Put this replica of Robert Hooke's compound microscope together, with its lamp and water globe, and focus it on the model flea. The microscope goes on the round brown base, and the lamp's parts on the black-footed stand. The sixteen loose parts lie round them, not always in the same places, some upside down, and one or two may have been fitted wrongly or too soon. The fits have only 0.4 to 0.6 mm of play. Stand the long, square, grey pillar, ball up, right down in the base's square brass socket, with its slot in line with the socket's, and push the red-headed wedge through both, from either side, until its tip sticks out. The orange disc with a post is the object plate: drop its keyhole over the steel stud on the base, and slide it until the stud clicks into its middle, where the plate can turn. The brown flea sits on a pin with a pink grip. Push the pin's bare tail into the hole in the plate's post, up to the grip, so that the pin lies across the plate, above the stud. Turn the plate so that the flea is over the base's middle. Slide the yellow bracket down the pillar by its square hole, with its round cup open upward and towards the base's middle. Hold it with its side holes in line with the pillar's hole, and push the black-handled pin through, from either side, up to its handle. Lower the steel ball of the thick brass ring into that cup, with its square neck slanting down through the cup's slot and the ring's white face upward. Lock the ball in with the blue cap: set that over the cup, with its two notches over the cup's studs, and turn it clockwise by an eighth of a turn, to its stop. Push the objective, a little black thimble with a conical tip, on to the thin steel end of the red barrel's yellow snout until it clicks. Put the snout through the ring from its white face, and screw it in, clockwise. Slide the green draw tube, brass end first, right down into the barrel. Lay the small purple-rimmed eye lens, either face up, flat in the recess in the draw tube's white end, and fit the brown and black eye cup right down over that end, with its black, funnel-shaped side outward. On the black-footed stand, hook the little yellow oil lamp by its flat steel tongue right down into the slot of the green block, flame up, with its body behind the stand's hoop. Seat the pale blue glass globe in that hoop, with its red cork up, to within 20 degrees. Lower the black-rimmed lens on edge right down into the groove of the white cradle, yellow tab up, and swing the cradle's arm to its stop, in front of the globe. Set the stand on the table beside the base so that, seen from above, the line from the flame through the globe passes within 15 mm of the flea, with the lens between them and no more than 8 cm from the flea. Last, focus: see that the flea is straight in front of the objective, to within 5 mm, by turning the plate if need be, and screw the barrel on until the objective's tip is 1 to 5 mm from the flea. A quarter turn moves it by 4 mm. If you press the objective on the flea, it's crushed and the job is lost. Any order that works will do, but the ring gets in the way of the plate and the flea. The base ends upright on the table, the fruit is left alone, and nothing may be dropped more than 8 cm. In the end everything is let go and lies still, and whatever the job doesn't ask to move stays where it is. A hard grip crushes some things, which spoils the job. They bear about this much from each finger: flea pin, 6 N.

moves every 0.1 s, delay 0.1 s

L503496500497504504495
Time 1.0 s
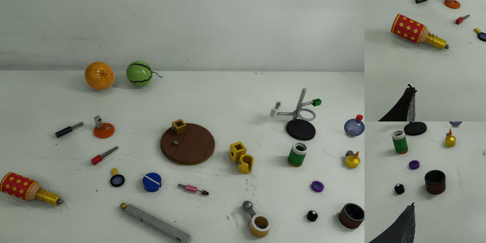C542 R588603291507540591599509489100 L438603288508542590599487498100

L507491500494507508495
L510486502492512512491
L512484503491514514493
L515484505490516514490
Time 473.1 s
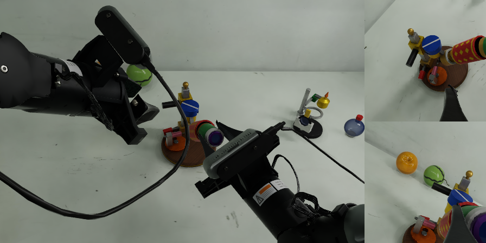C542 R515591343452504588582465546032 L489571338548562562558530425042

R499500504490500497490
R499500504490499496490
R499500504490499496490
R499500504490499496490
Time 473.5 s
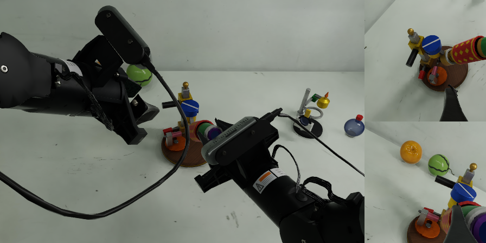C542 R515590344453514587581468549032 L489571338548562562558530425042

R499500504490500496490
R499500505489500496490
R500501504492500497490
R500501503495500497490
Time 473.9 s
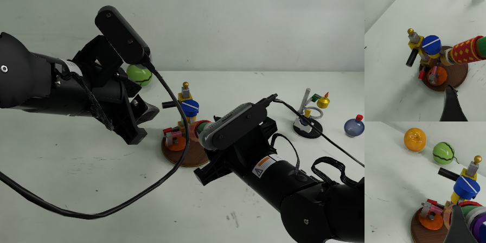C542 R514590345453525585580471552032 L489571338548562562558530424042

hold
hold
hold
hold
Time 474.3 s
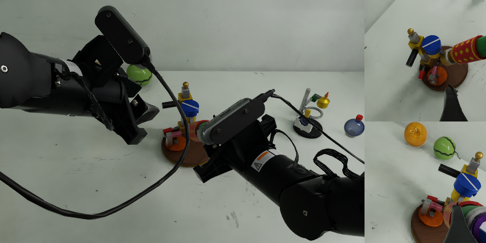C542 R514590346454528584580471553032 L489571338548562562558530424042

hold
hold
hold
hold
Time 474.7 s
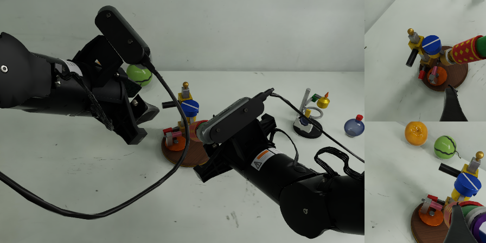C542 R514590346454528584580471553032 L489571338548562562558530425042

hold
R500502501502499501490
R499504502504499502490
R499506504504499502490
R498507506503499502490
R498507506
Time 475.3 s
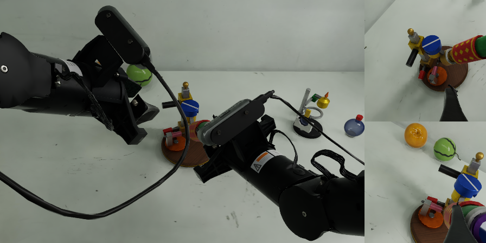C542 R514591347453526584580471553032 L489571338548562562558530424042

R498507506
R498508507
R497508507
R498506505
